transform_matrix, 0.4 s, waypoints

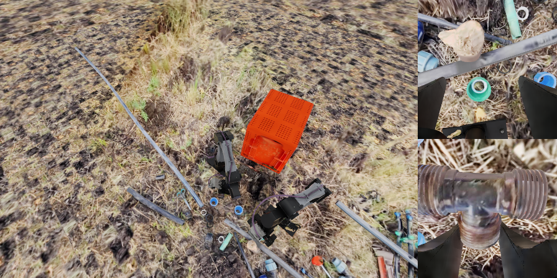R 113 -85 55, 12 -21 -97, -75 -66 5, 39. L 242 208 244, 62 -10 -78, -14 -99 1, 87. Camera 557 176 1324, -42 -42 -81, -71 70 0
right matrix: 0.652 -0.748 0.121 0.113 -0.721 -0.662 -0.205 -0.085 0.234 0.047 -0.971 0.055; gripper: 0.039
left matrix: 0.772 -0.140 0.620 0.242 -0.103 -0.990 -0.096 0.208 0.628 0.010 -0.778 0.244; gripper: 0.087

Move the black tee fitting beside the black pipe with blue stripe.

right matrix: 0.621 -0.762 0.185 0.111 -0.741 -0.647 -0.177 -0.124 0.255 -0.027 -0.967 0.060; gripper: 0.000
left matrix: 0.679 -0.121 0.724 0.221 -0.080 -0.993 -0.091 0.163 0.730 0.003 -0.684 0.212
